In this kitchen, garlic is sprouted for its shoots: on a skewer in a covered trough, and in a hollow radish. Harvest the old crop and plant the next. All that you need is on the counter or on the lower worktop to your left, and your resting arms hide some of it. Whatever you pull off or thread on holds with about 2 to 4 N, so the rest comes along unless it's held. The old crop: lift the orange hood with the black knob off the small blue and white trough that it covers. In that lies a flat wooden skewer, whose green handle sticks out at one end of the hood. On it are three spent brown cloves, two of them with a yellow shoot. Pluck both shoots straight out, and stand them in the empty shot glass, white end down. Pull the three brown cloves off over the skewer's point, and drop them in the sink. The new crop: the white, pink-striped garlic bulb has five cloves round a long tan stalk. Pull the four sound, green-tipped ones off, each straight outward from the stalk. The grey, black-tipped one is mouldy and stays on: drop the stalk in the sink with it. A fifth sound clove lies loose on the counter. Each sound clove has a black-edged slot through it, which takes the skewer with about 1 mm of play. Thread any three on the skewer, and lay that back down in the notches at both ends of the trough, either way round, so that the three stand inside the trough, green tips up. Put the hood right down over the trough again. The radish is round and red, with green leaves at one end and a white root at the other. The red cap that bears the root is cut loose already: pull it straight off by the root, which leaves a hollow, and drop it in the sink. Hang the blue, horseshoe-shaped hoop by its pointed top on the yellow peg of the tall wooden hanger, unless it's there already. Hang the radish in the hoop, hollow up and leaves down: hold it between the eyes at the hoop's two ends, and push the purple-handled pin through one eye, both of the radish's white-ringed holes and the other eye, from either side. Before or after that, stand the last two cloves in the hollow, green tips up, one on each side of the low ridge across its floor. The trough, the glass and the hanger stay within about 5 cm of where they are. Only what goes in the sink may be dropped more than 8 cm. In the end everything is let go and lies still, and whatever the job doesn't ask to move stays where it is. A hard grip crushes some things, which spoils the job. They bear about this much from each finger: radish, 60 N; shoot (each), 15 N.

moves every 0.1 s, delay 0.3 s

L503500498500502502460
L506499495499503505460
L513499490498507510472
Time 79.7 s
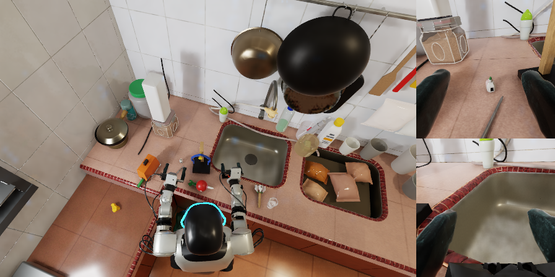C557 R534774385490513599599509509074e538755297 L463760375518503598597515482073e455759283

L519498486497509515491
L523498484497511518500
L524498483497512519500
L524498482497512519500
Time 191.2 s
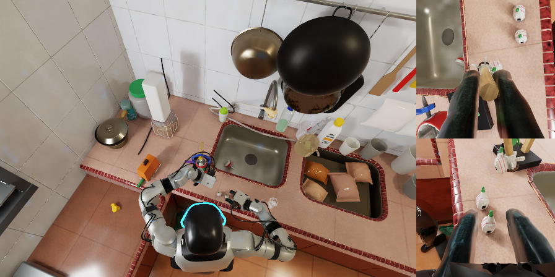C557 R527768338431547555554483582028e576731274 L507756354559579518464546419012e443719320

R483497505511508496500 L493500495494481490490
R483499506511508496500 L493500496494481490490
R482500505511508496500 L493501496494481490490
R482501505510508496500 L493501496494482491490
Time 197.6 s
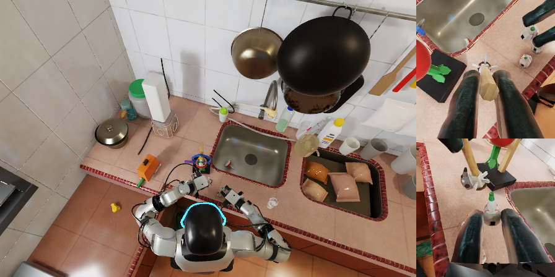C557 R522764345441535573566469569017e573737274 L501757350562562547540527412012e437736308

R524512488491494505490
R518515489491495504490
R515517489491496504490
R512514491492497504490
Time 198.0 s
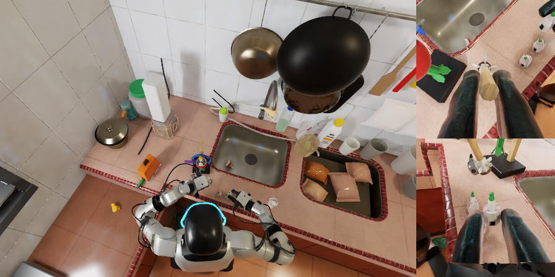C557 R531767339430538560559485579017e575733272 L501757350562562547540527412012e437736308

R509513494494498503490
R507511496496499502490
R505510497496499501490
R505509498497500500490
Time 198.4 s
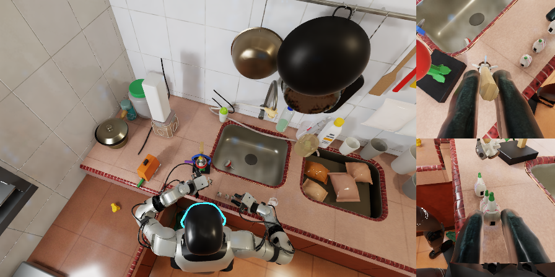C557 R535771336425540552554494584017e574734272 L501757350562562547540527412012e437736308

R505509498497500500490
R504508498
R504507499
R504507500
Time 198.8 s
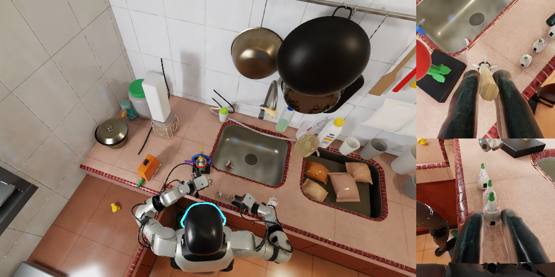C557 R535775335422541548552498585017e573736273 L501757350562563547540527412012e437736308

R505505501
R505503501
R504501500
R504500500
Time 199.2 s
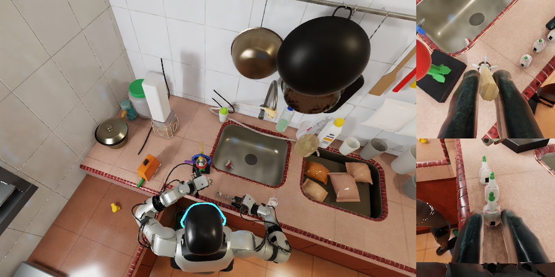C557 R535777334422541547552499586017e573737274 L501757350562563547540527412012e437736308

R504500500
R504500501
R503500501
R502500500
hold
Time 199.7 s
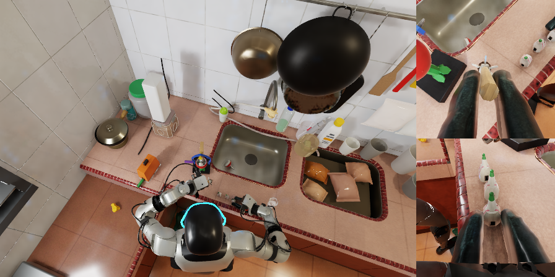C557 R536778334422541547552499586017e573737274 L501757350562563547540527412012e437736308

hold
hold
hold
R500500500500500500514
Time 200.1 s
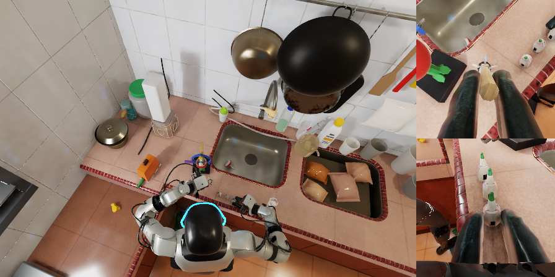C557 R536778334423542548552499585017e573737274 L501757350562563547540527412012e437736308

R500500500500500500512
R500500500500500500508
hold
hold
hold
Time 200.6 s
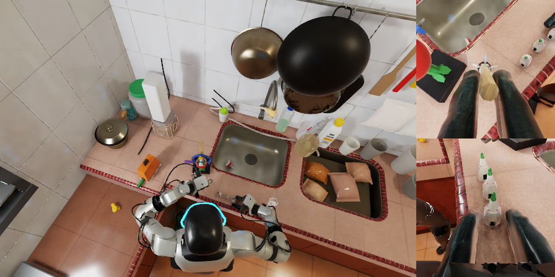C557 R536778334423542548552500585027e573737274 L501757350562563547540527412012e437736308

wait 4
R503497498
R506494496
R510489494 L503499503
R512484493 L507499505501500501490
R509486495 L519498512504499503490
R505489497 L528497518506499505490
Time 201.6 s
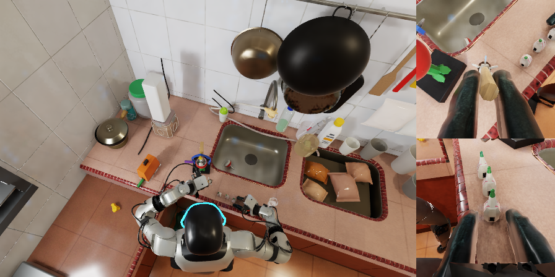C557 R538777333423543548553500585027e573735273 L501757350562563547540527412012e438736309

R502494499 L519499515505498504490
R501497500 L517501516504497504490
L523498519505498504490
L524496517505499504490
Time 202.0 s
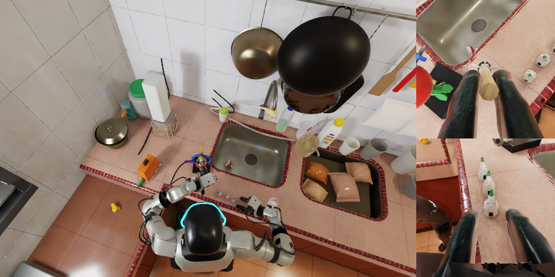C557 R541773331423542548553500585027e575732271 L509755354561562549539531413012e445735314

L522497519506497503490
L527495520507497502490
L520495515506498501490
L518494517506498501490
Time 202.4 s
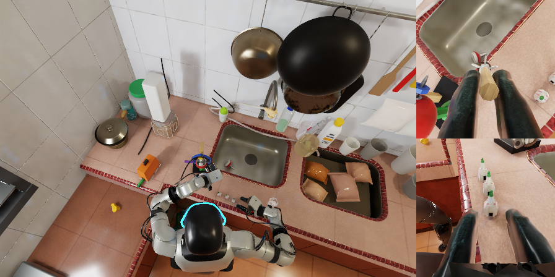C557 R541773331423542548553500585027e575732271 L516755360558562553539536415012e453734318

L522492519506498499490
L526491524506498497490
L520493524506498495490
L514495521505499496490
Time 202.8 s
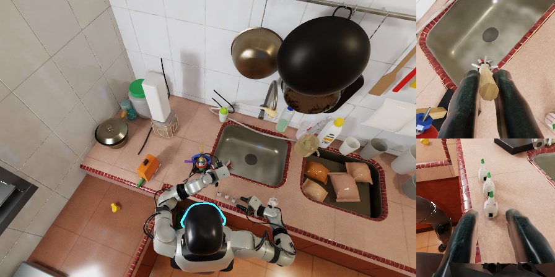C557 R541773331423542548552500585027e575732271 L524753366556560557540541418012e461732321

L510495517504499496490
L508495515504500496490
L507496513504500495490
L506494512504500496490
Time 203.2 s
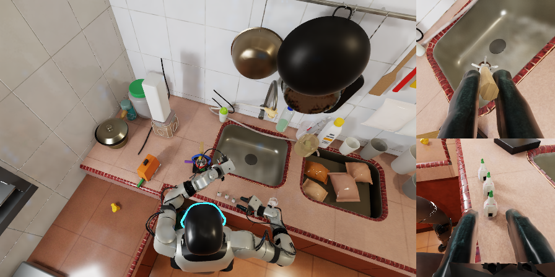C557 R541773331423542548552500585027e575732271 L530752373557555561544542421012e467730322

L506494509503500496490
L506494508503500497490
L506493508503501497490
L505494507503501497490
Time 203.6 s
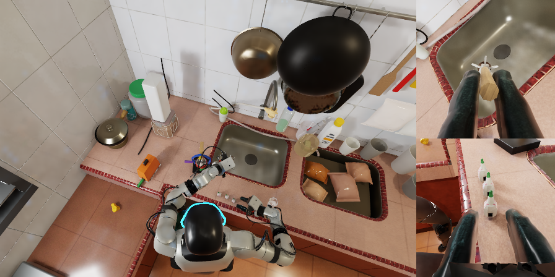C557 R541773331423542548552499585027e575732271 L532753378559551563548541423012e469730322

L505494506503501497490
L505494503503501498490
L504495501
L504494500
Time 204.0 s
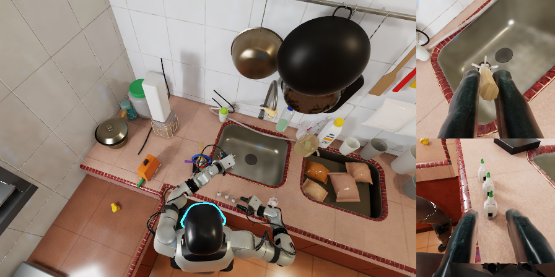C557 R541773331423542548552499585027e575732271 L532752381560548564550540423012e471729322

L504494499
L504495499
L504495499
L504495499
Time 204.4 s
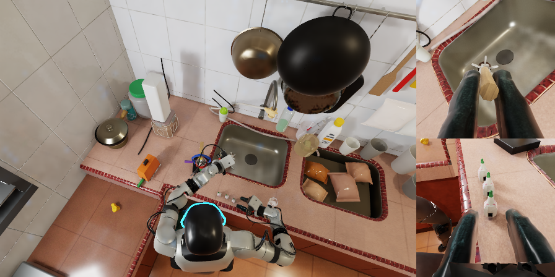C557 R541773331423542548553499585027e575732271 L532752381560547565551540424012e471729321

L503496499
L502498499
hold
hold
L500500500500500500530
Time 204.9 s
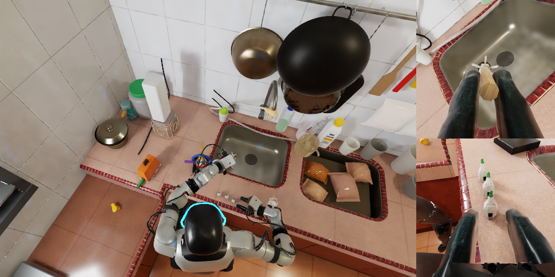C557 R541773331423542548553499585027e575732271 L533751381561546565550541424012e471729322

L500500500500500500530
L500500500500500500521
hold
hold
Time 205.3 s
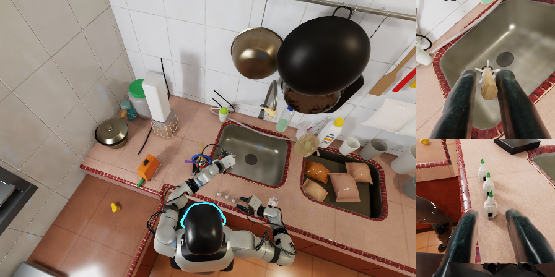C557 R541773331423542548553499585027e575732271 L533751381561546565550541424028e471729322

hold
hold
hold
hold
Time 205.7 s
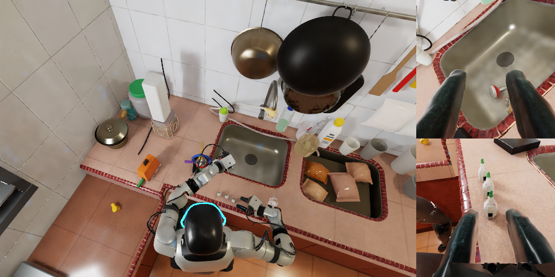C557 R541773331423542548553499585027e575732271 L533751381561546565550541424040e471729322

hold
hold
L497494496501500500489
L494487492502499500489
L486473483504499500494
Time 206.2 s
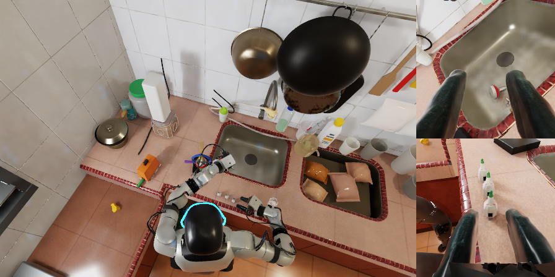C557 R541773331423542548553499585027e575732271 L533751381561546565550541424040e471729322

L479463476504498500500
L471456473504498499500
L467455472504498498500
L463465479502496497500
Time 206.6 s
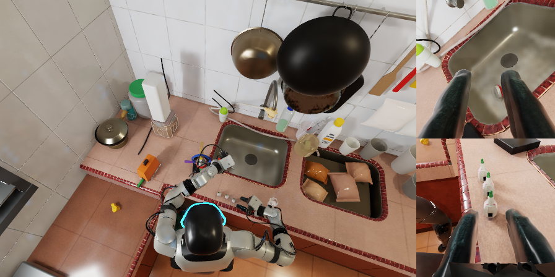C557 R541773331423542548553499585027e575732271 L531746379560543567550546426029e468729322

L463474485500496496500
L462481490499496495500
L473488495499497497500
L472493497498496496500
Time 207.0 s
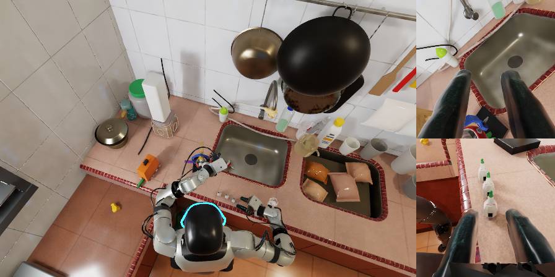C557 R541773331423542548553499585027e575732271 L519729370559537572553550431029e457728322

L466497499497495496500
L457497500496494495500
L471497500497497496500
L471500500496497495500
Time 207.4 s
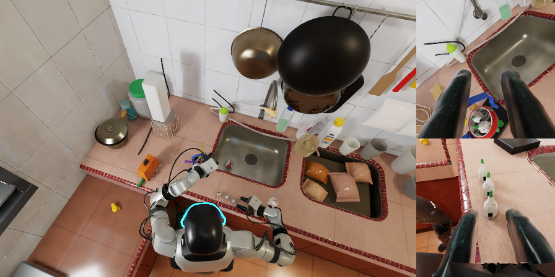C557 R541773331423542548553499585027e575732271 L509724367557535574557548434029e451728320

L466504502495496494500
L458505503495494494500e467502478
L471502502497497495500e476499483
L473504501496497494500
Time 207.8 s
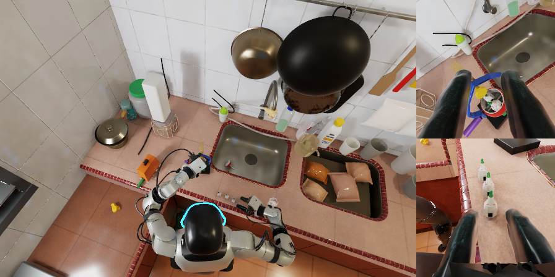C557 R541773331423542548553499585027e575732271 L497723367555535576563543435029e443730316

L467507503495496494500
L457509505494494494500
L469504504496496495500
L469504505497496495500
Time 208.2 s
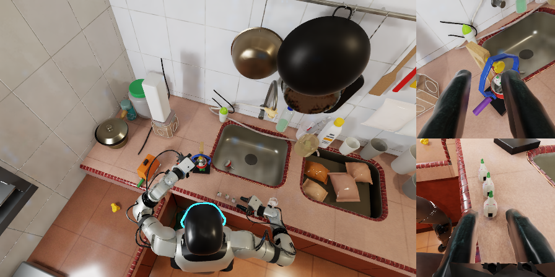C557 R541773331423542548553499585027e575732271 L487725367554534577567538436029e435730310

L464507505496495495500
L455510506495493494500
L467505505497495495500
L466505505497494496500
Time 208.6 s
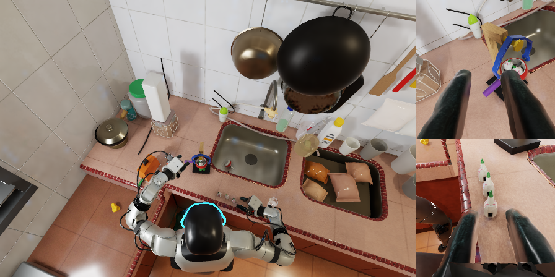C557 R541773331423542548553499585027e575732271 L474728367552536577572529437029e429731302

L462508504496494496500
L454512505495493495500
L466507504497495496500
L465507504497494496500
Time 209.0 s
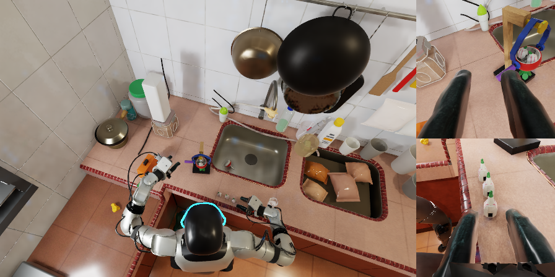C557 R541773331423542548553499585027e575732271 L463731368550537578577522440029e425731296

L461510503496494496500
L454513503495493496500
L467508502497495497500
L466508502496495497500
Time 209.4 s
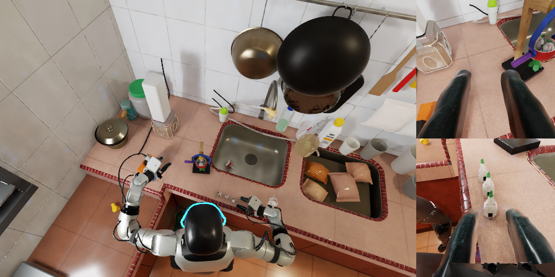C557 R541773331423542548553499585027e575732271 L452735369548538579581515443029e423731292

L462511501495494497500
L457513502494493496500
L459513502495494496500
L462514502495495497500
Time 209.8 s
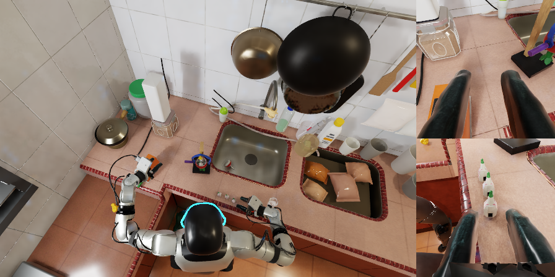C557 R541773331423542548553499585027e575732271 L441738370546539580584509447029e423730290

L467515501495495498500
L477510499496496499500
L485512500497497499500
L490514501
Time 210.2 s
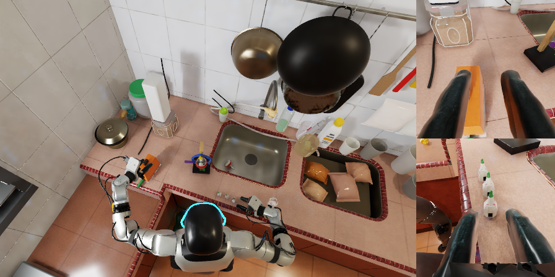C557 R541773331423542548553499585027e575732271 L429742371544541580587502451029e423729291

L492514502
L493513501
L494510501
L494509501498498500500
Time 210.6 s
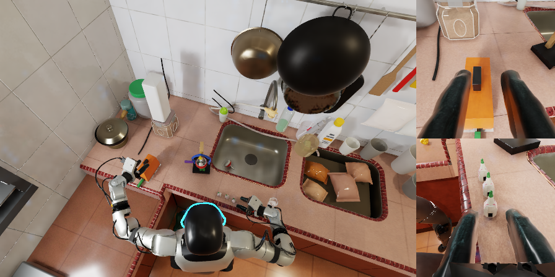C557 R541773331423542548553499585027e575732271 L425746372542542580589500454029e423729293

L494509501
L494508499
L495507499
L497506499
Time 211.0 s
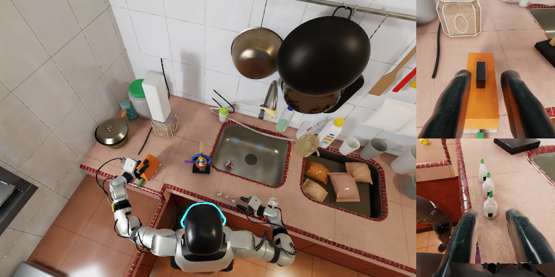C557 R541773331423542548553499585027e575732271 L424749373542543580589499454029e424730295

L497505499
L497503498
L496501498
L497501498
